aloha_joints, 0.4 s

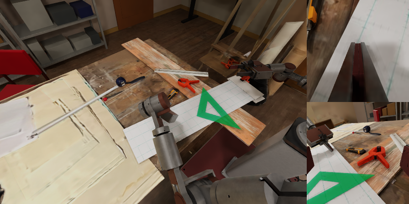R joints 86 -74 -92 -96 100 47 -71, 415 -193 174, 63 77 -7, 74 -63 -25, 84. L joints -106 -80 111 -95 -48 83 54, 515 231 42, 11 -63 -77, -98 -18 0, 0. Camera 222 595 725, 46 -39 -79, -64 -76 0
[-1.846, -1.404, 1.943, -1.658, -0.831, 1.446, 0.943, 0.00, 1.494, -1.287, -1.608, -1.674, 1.743, 0.822, -1.240, 1.00]

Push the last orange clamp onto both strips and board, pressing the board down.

[-1.840, -1.404, 1.941, -1.660, -0.831, 1.441, 0.947, 0.00, 1.804, -1.145, -1.848, -1.663, 1.430, 0.857, -1.635, 1.00]
